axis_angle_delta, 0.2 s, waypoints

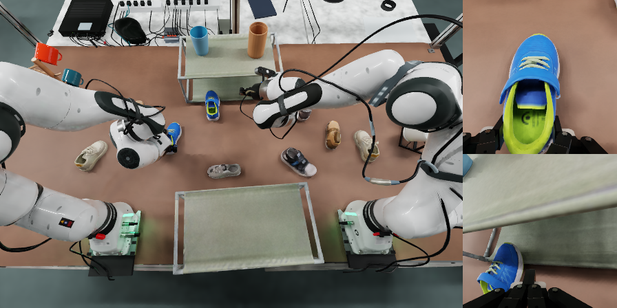R 571 -24 121, 50 55 -68, 20 -83 -52, 0. L 334 330 32, 50 -5 -87, -10 -99 0, 55. Camera -50 18 932, 35 1 -94, -1 -100 -1

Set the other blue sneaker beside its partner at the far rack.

right position: 0.0 0.0 0.0; rotation: 0.63 -0.69 0.34 0.1
left position: 0.0 0.0 4.0; rotation: 0.60 -0.69 -0.41 0.2; gripper: 1.5
